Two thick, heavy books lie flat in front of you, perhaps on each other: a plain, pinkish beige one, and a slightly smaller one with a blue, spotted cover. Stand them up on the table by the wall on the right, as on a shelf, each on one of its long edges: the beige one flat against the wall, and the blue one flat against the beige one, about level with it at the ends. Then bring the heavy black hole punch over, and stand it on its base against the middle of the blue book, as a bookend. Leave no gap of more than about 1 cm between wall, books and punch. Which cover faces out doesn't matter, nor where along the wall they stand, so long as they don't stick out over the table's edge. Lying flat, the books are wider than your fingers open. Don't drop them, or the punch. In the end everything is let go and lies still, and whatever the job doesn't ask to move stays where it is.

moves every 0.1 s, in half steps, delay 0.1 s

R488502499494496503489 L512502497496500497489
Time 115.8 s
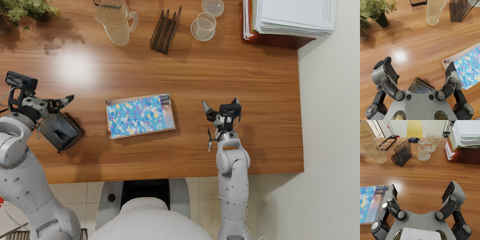C579 R570684291490526596599500510121e578677151 L423683293523558578596497473121e431676176

R476504499487492506489 L521504491493500493489
R455502497479484509493 L539504487488500487493
R441502497475478509500 L550506482484500484500e493498495
R437498500475478511500 L556504483486502484500e483498492
R438498502473478511500 L552510480484502486500
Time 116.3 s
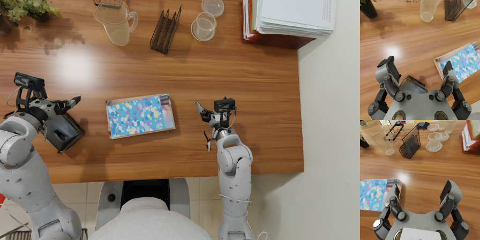C579 R558688289474544586597512523111e579678157 L432685290530564571595483475110e431676176

R440498501473478511500 L554512477482502484500
R442500501473478511500 L556508479482502484500e481496494
R440502501473480511500 L554506483484500484500e469494492
R440502501473480509500 L550512478484502486500
R438502502471478512500 L554512477482502484500
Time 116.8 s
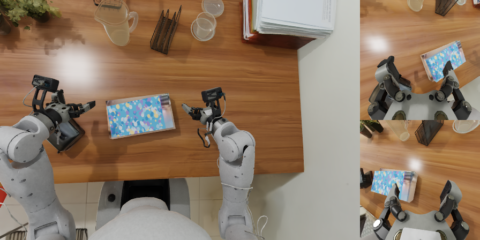C579 R542690288454561564589529535111e580679173 L445688284540569560592466479110e428676175

R440502501471478512500 L554508479482500482500e482496498
R440502501473480511500e517484574 L556506481484500482500e469494496
R438502502471480514500e525480573 L549514476482502486500
R470504502484488504500 L532510484489502491500
R474502503486490504500 L529506490491502491500e473494497
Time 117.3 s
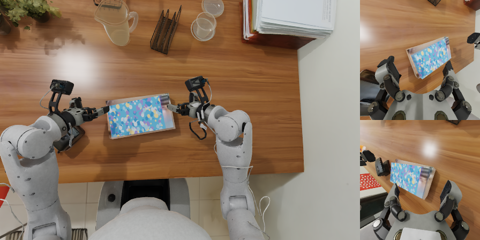C579 R527692287438568540578547541111e582676189 L457690279549571550586451485110e425675175

R464506498481486506500e520480546 L533506490491500489500e464490498
R462502501483486506500e526474549 L529510486489502493500
R488504503492492501500 L519508488494500497500
R488502501492494501500 L515504494496500497500e468490498
R482504498490494503500e519482526 L517504494493500495500e458486501
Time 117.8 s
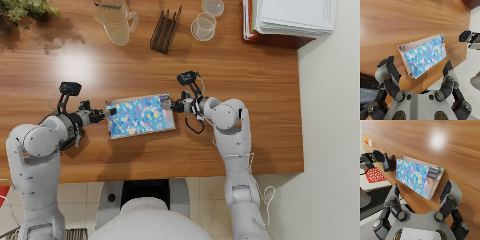C579 R521693286433570525573555541111e585672198 L464691278554570546582444489110e421674175

R478500501491494505500e527478527 L513508490494502497500
R492506501492494499500 L513504492496500497500
R492504503494496501500 L511502495495500495500e470488502
R486502500494496503500e519482520 L513504494495500495500e462484503
R484500498492494503500e525476523 L507508493496500498500
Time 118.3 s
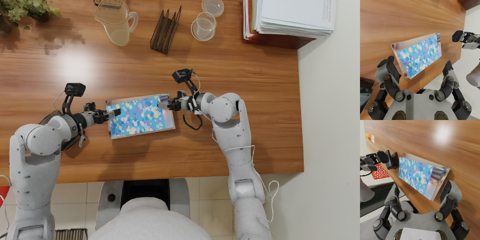C579 R515693286428568517568562540111e588669203 L467691276557570542580440491110e414672175

R496504500496496498500 L509506493
R500502504 L505504495e484492504
L504502498e482492504
hold
hold
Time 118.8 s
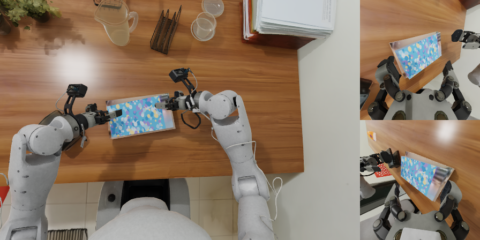C579 R515694285429569514568562540111e590667205 L468692275558570541579440492110e411670175

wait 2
R498528500500498500500 L506528499
R496554500 L510554499498498500500
R498546496496498500500 L507548495
R495540495e512492503 L507538495
R494538499e515490504 L506538499
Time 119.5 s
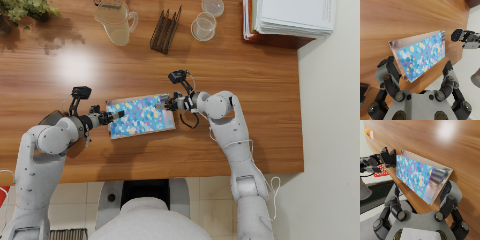C579 R513702286427567513566563541111e589667204 L469700276557570542580440492110e412671174

R502542498 L506542497e501500494
R498530498 L504534500
R492516497 L508520499
R483508494 L514508500
R487502495 L512502503
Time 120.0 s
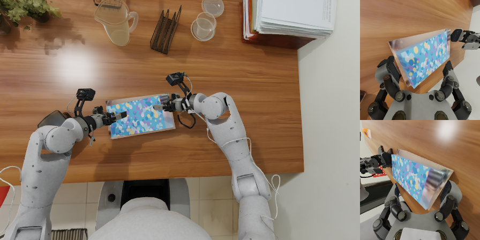C579 R513708286428568513567562541111e591666205 L471707275557571541580440493110e413671173

R487502494e506494503 L510500503
R487502495e509494505 L509500505
R489500495 L513500505
R490498497 L513500505
R488498497 L513500505
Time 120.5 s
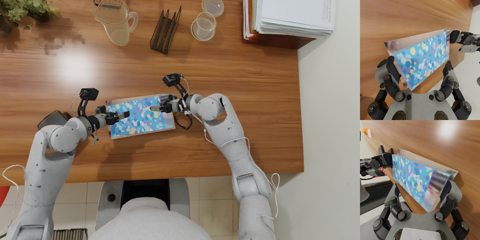C579 R511709285428569513567562540111e591666205 L473707276557571541580440493111e414671174

R483498496 L516498502
R485496496 L516496500
R485496496 L514496500
R485496496 L514494500
R487496494 L514494500
R487496494 L514494500
R487496494 L514494500
R487496494 L514494500
R487496494 L514494500
R483496494 L518494500
R477496493 L522494501
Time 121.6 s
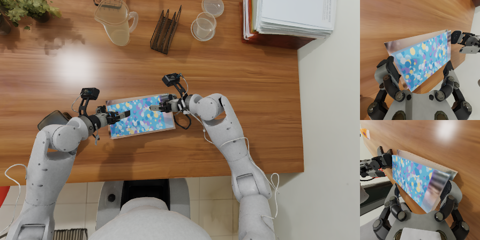C579 R510709285429569514568562540111e591666205 L473707277556572542581441494112e414672174

R479484491506498503500 L522482499506502497500
R480474486511496505500 L522470497512502497500
R482462482511496505500 L521458493514502496500
R482452482511496507500 L519452490514504498500
R481448480513494508500 L519448488514504498507
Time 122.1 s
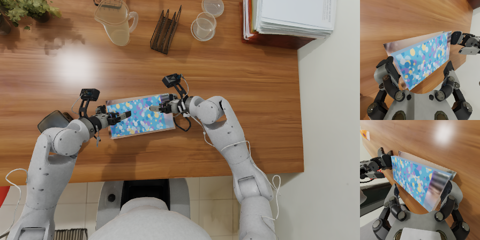C579 R510704285430568519569558543113e593666203 L474703276554570547582443491114e414671172

R483448478513494506500 L521446487514504498500
R483448478511496507500 L520446485514504498500
R483446478511496507500 L518444486514504498500
R483446476513496506507 L518446486512504499500
R485446476513496508500 L518446486514504498500
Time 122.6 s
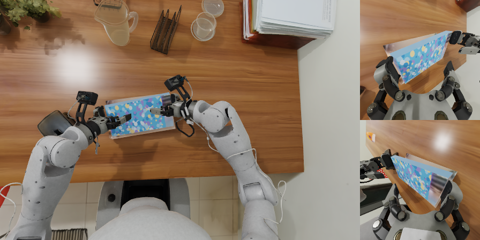C579 R511693283428565526567555549114e597666199 L475692273553566553583446485114e412670168

R487450475513496508500 L520450485514504498500
R487452475511496507500 L520452485514504498500
R499456474511498507500 L531454488514508498500
R511458474513502506500 L543456491514512498500
R531464472513508505500 L562460492514518498500
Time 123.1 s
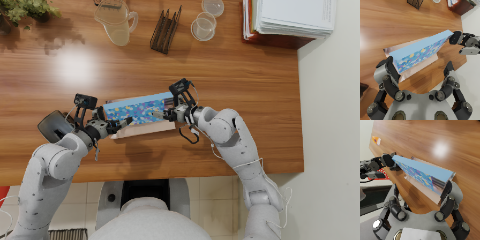C579 R514684280427560534567551553114e603665192 L478683271553562558583449478114e412670167

R544466468513512505500 L572462497514522498500
R552474467511514505500 L581468502514524498500e525514541
R554482467509516505500 L585476504512524497500e532516544
R537488473506510503500 L569480502507520495500
R537492473506510501500 L571482503510520497500
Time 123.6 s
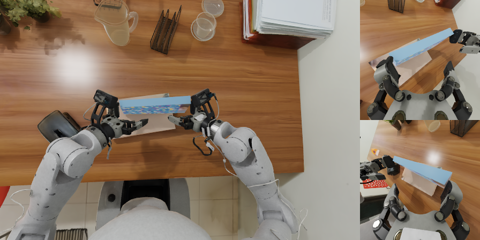C579 R529680276434555550575547547113e612661177 L493679272561558554579453461114e415672175

R547490474508514503500 L581484506512524497500
R545494474508514503500e514484430 L579486502509524495500
R545498474506514503500e508486431 L579486504507522495500
R549494476508516503500 L586486508509524493500
R550494478508514501500 L586486508509524493500
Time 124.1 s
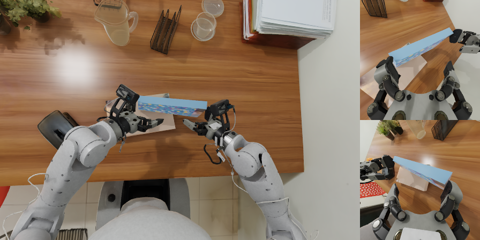C579 R546679273443551565582545536113e616656161 L509679275570554547571456444114e421673185

R546496478508514499500 L585488506509524495500
R550496482508516499500 L590484507509524493500
R546494482508516501500 L585484506509524493500e549500542
R544492483508516501500 L585484506509524493500
R546492484510516501500 L588486507509524493500
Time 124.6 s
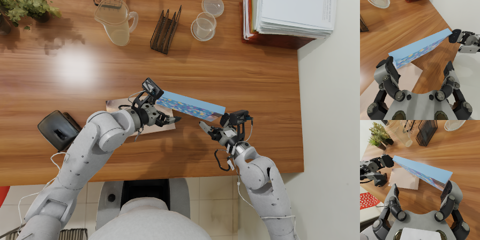C579 R562680270457548576588541524113e614652146 L526680279578550537559459430114e429673196

R537490487510512501500 L579486504509522493500
R537494487510514499500 L579488502509522493500
R543496489512516497500 L585490504509524491500
R525496491508510499500 L566488500507518493500
R519502494508508499500e473506475 L558494497507514493500
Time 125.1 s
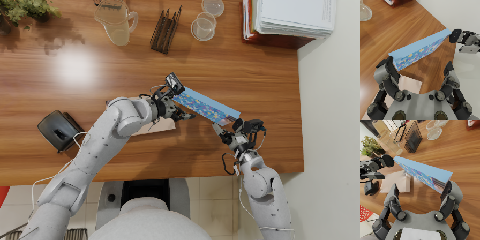C579 R575681267470544585592537513113e608651135 L541681282585546527546463420114e438670206

R526508495512510497500e471508473 L564502498511518491500
R522522495512508497500 L558516493511516491500
R507532495512502497500 L543522493509512491500
R493538495506500499500 L529528488505508493500
R490534497 L523524487503506496500
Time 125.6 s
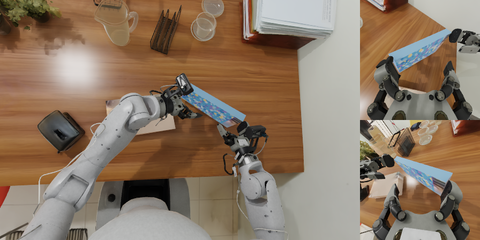C579 R581688266478538590594532510113e604652131 L549688283589540524538467414113e442669209

R488520499 L517514488
R498520500 L502526498
R500522500 L500524498
R500520500 L502524498
R500516500 L502520498e509504491
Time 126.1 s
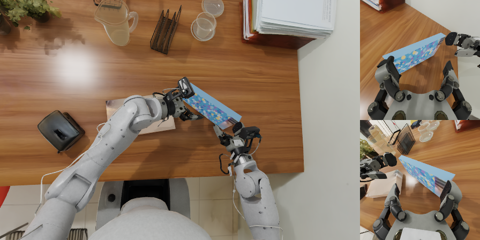C579 R579693267476537590594533511111e603653131 L551692282590538522536467413111e443669209

R500510500 L502512498e509504493
R500510500 L502508498
R500510500 L502512498
R500512500 L502514498
R500512500 L504514498
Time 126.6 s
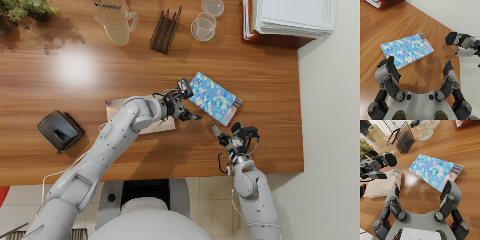C579 R579696267476537590594533511111e602654132 L551695282590538522536467413111e444669208

R500508500 L504508498
L504504498
hold
hold
hold
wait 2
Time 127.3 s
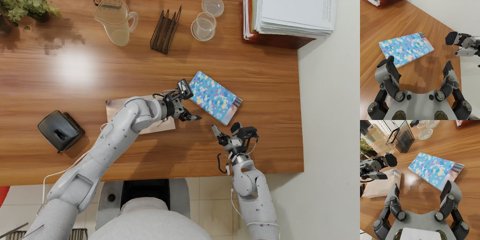C579 R579697267476537590594533511111e602654132 L551696282590538522536467413111e443670207

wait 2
R490500503498496502500 L486500498496496500500
R479502507494492503500 L469500498492492501500
R463502515488488501500 L444504501488488501500
R452500520486486502500 L430506501486484502500
R446494523486482504500 L423504499484482504500
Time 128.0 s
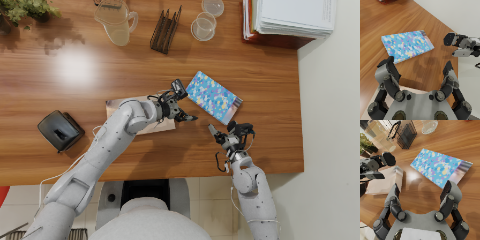C579 R573699269470544585592535515111e605656137 L542697282587541526542461418111e439671203

R446496523486482504500 L423504497484484504500
R451498524486484502500 L423502499484484502500
R448498522484484502500 L423504497484482502500
R448496522486484502500 L425504497484482504500
R451496524486482504500 L425504497484484504500
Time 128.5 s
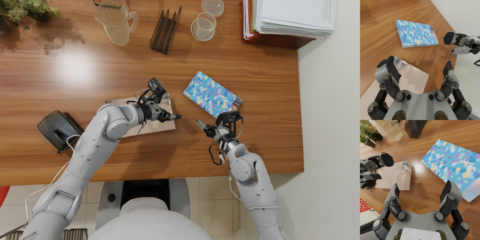C579 R559699274456554572588541523111e608660151 L524697281582548532555452432111e430673195

R450498522486482504500 L423502497484484504500
R453498524486484502500 L421504498484484504500e482504466
R449498524486484502500 L423502497484484502500e484504466
R449496524486484504500 L425502499484482502500
R449496524484484504500 L425502497484482504500
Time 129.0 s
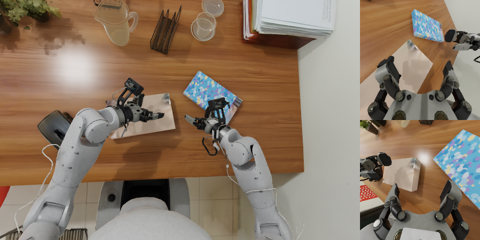C579 R545700278445562556583547530111e608664168 L505698281575555536565445448111e424674187

R449498524484486504500 L423502497484484504500
R449496524486486504500 L423502497484484504500
R446496523487484506500 L423504497484482504500
R447496525485484506500 L425502497484484504500
R447496525484484504500 L425502497484484504500
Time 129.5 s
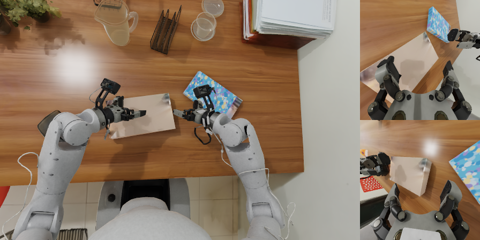C579 R532701283436567538577554534111e602668184 L487699280568563538573440467111e419673183

R468494516492490503500 L454500500492490501500
R471494514494492503500 L459500497492492501500
R469502510490490501500 L455502495490490501500
R465498512490490503500 L451500498490490503500
R479496509494494503500 L471500497494494503500
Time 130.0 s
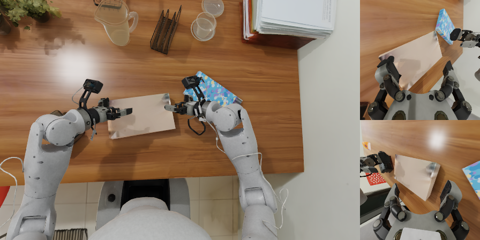C579 R524701286432568527573558536111e597668195 L475700280564567538577439479111e414672180

R485498506496496502500 L476500499496496502500
R482500504494494501500 L475500497496494500500e473488497
R482500504494494501500e499488526 L474500499496494500500e469486498
R484498504496496502500e505486522 L479502496496498502500
R495502505496498500500 L483502496494498501500
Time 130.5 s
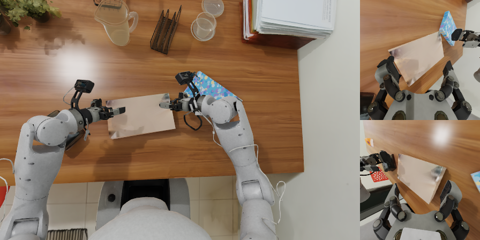C579 R519701287430568521570561537111e594667201 L470699280561569539578439484111e410670180

R495502505496498498500 L484500498496496500500
R490498503496496500500 L482500500496496502500
R488498501 L484502498496496502500e478488501
R492500501 L488500499e476488501
Re509490509 L494498499
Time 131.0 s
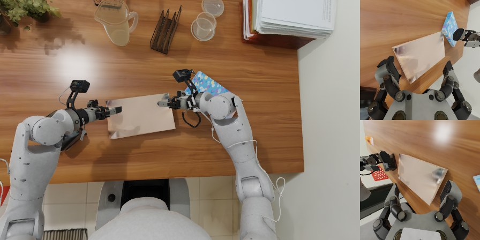C579 R518701288429568518569562537111e594665204 L466700280560571538579440488111e408669180

Re511488509
R506502501
R504500502
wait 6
R500516500 L500514502
R498530502 L503530506
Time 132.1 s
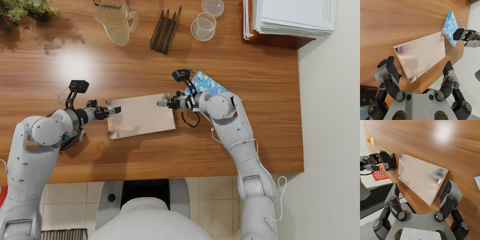C579 R518702289429568518569562537111e594665205 L466700280560571538579440488111e407668180

R492554501 L507554507
R486566498 L513564506
R489546495 L508544503
R489538495 L508536501
R488540497 L508538503
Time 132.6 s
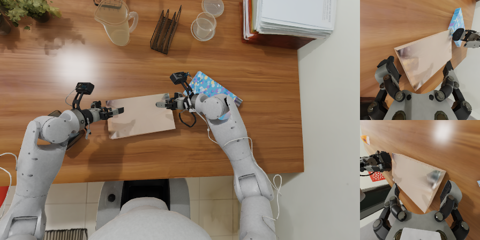C579 R516713290429568519569562537111e592666204 L467711281559571538579440488111e409669180

R487544494 L510542499
R489532493 L508532501
R485516494 L514516502
R479508494 L519504504
R481504496 L514500502
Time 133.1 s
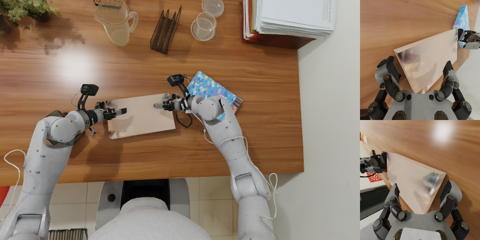C579 R514719289429568518570562537111e590667204 L470718281560571538579440488111e411670180

R485502496 L510500503
R485502496 L512500503
R483502496 L515500504
R483500496 L517500504
R481500494 L518498502
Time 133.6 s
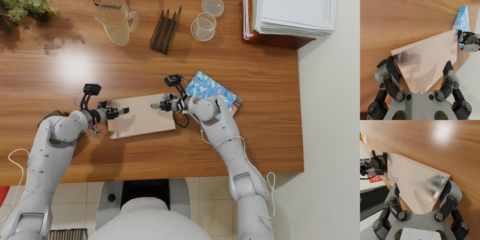C579 R512720289430569518570562536111e588668204 L472718282559572538580441489111e413671181

R477500493 L522498501
R479498492 L520498500
R481498492 L520496498
R481496490 L518496498
R481496490 L518496498
R481498492 L518496498500504496500
R481496490 L518496498500504496500
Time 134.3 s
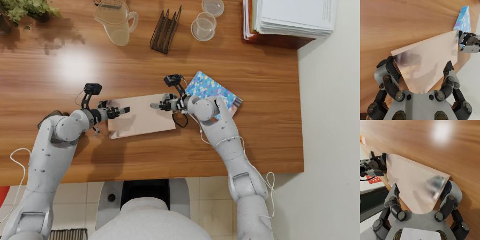C579 R512720289431570519571561535112e588668204 L472718282558572538580441489113e413671182

R481496490 L518496498
R481496490 L518496498
R477496491 L522496497
R472496489 L526494499
R474478485509496505500 L527476493512502497500
R475460479519496506500 L527458487520504498500
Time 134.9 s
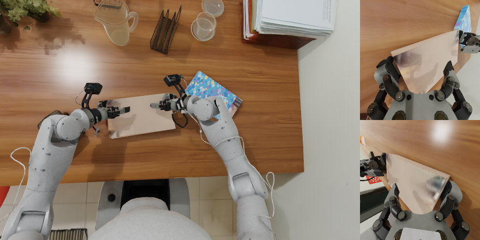C579 R512720289431570521572560536113e590668202 L472718282557572540581443488114e412671180

R480440464523498507500 L529438474524508497500
R482428454523502509500 L531428470526512497500
R487424441523506509500 L534426464526516497500
R490424433525510507500 L536424461524520497500
R489424429525512507500 L536426463524524495500
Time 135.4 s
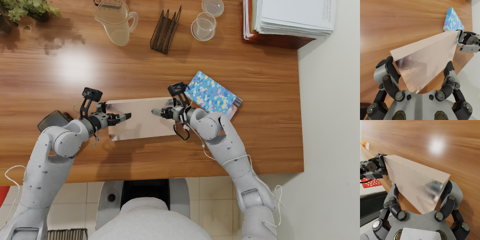C579 R514705281434563540575552541114e598669188 L475704276559565548580448471114e408669172

R489426427525514507500 L536428465526526495500
R490432431523514505500 L537434471523526493500
R488436435523514505500 L537436475523528491500
R485444445525514503500e503498427 L534446484525526491500e498498498
R482454450525514503500e494500434 L533454488525526491500e500500502
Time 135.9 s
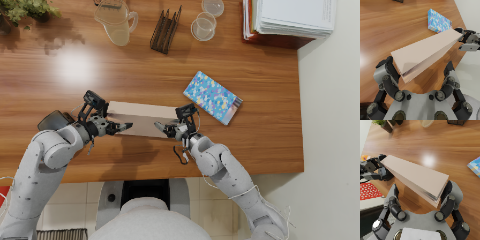C579 R519692269445553564583542537114e605667170 L479691271569554547571457444115e404666169

R479466460523512505500 L531466492523522489500
R475476463521508504500 L528478497523520489500
R474484471513502505500 L526484495513514490500
R473486477513498505500 L523488493513510490500
R476486483520500502500 L525488491521510489500
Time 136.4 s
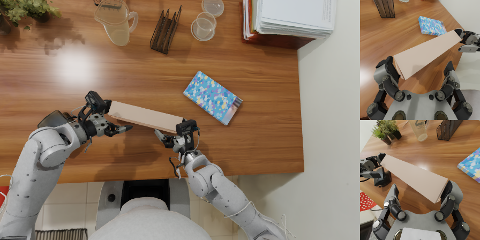C579 R520689265454542578588534533114e605666160 L480688272576545547563465430115e403666169

R476496483514498502500 L525496487513508490500
R476502485502494504500 L524502485503506492500
R477500491501494506500 L525500489503506492500
R477494493503494506500 L525494489503506492500
R479488491503494506500 L525488487501506492500
